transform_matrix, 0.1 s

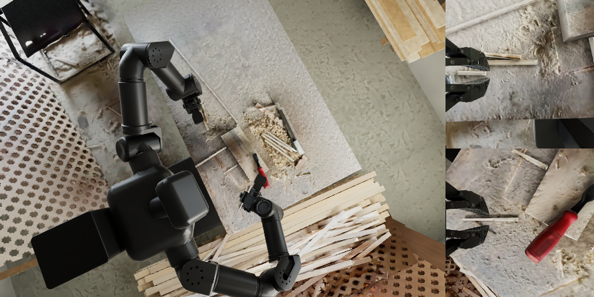R 296 -137 34, 0 0 -100, 60 -80 0, 23. L 242 411 56, 0 0 -100, -100 6 0, 16. Camera 211 -18 1404, 6 13 -99, 91 -42 0
right matrix: 0.802 0.597 0.001 0.296 0.597 -0.802 -0.001 -0.137 0.000 0.002 -1.000 0.034; gripper: 0.023
left matrix: -0.063 -0.998 -0.004 0.242 -0.998 0.063 -0.005 0.411 0.005 0.004 -1.000 0.056; gripper: 0.016

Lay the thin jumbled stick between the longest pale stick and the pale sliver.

right matrix: 0.803 0.595 -0.003 0.294 0.595 -0.803 -0.001 -0.137 -0.003 -0.001 -1.000 0.020
left matrix: -0.061 -0.998 -0.001 0.244 -0.998 0.061 0.003 0.422 -0.003 0.001 -1.000 0.056; gripper: 0.025
